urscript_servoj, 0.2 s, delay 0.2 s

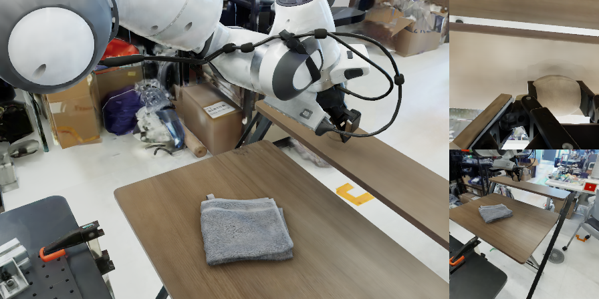R joints 2 63 7 -63 -14 153 7, 872 112 163, 45 5 -89, -12 99 -1, 46. Camera 288 -429 625, 41 72 -55, 87 -49 0
servoj([0.0435, 1.1015, 0.1226, -1.0927, -0.2391, 2.6642, 0.1246])
rq_move(122)

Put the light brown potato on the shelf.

servoj([0.0363, 1.1907, 0.1315, -0.9683, -0.2262, 2.6230, 0.1056])
rq_move(241)
